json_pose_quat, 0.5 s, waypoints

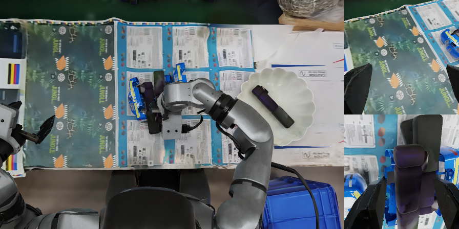R 254 -12 70, -4 17 -98, -8 98 18, 51. L 228 279 198, 73 -33 -60, -37 -93 6, 80. Camera 143 3 872, 12 -5 -99, 0 -100 5
{"right": {"position": [0.254, -0.012, 0.070], "rotation": [0.014, 0.040, -0.995, -0.088], "gripper": 0.051}, "left": {"position": [0.228, 0.279, 0.198], "rotation": [0.111, 0.882, -0.155, 0.431], "gripper": 0.080}}

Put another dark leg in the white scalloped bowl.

{"right": {"position": [0.254, -0.011, 0.066], "rotation": [0.013, 0.040, -0.995, -0.089], "gripper": 0.000}}
